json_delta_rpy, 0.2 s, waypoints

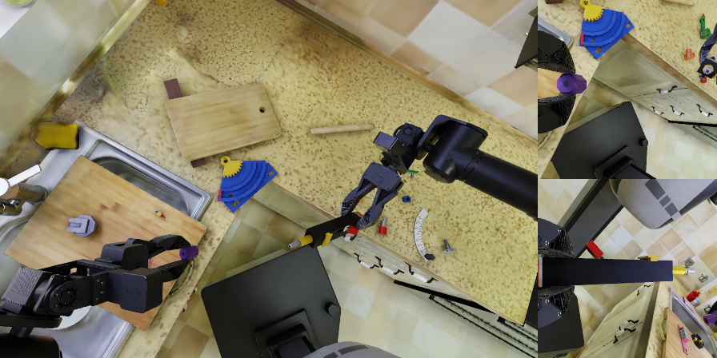R 276 -212 135, -54 78 -33, 75 26 -60, 32. L 356 178 189, -10 -58 -81, -92 36 -14, 26. Camera 363 79 799, 13 -20 -97, -36 -92 14

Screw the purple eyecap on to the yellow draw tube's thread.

{"right": {"position": {"x": 0.6, "y": -0.2, "z": 0.6}, "rotation": {"roll": 0.1, "pitch": -0.1, "yaw": -0.1}, "grip": 0.00}, "left": {"position": {"x": -4.4, "y": -11.6, "z": 6.6}, "rotation": {"roll": -2.2, "pitch": 0.6, "yaw": 1.1}, "grip": 0.00}}
